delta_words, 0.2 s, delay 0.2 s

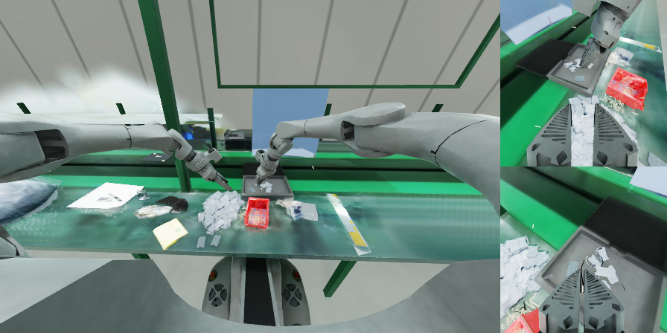R 50 508 679, -23 91 35, 83 0 56, 6. L -122 457 595, 53 81 25, 42 0 -91, 54. Base. Camera 575, 0 50 87, 100 0 0

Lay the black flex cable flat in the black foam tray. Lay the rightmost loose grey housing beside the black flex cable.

R down 2 tipaway 0 close 6 L right 0 open 2 B500500500
